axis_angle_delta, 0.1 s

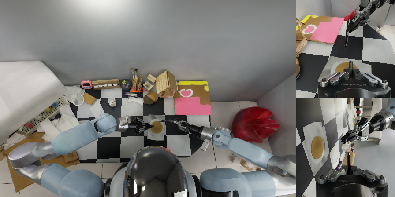R 346 -122 122, 44 87 -22, 6 21 98, 8. L 326 -14 83, 9 -75 -65, -99 -12 0, 9. Camera 47 17 1197, 38 -2 -92, -4 -100 1

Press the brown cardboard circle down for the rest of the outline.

right position: -1.0 0.2 -1.6; rotation: 0.84 0.42 -0.33 10.8; gripper: 0.0
left position: 1.0 0.8 1.0; rotation: 0.18 -0.06 -0.98 5.6; gripper: 0.0
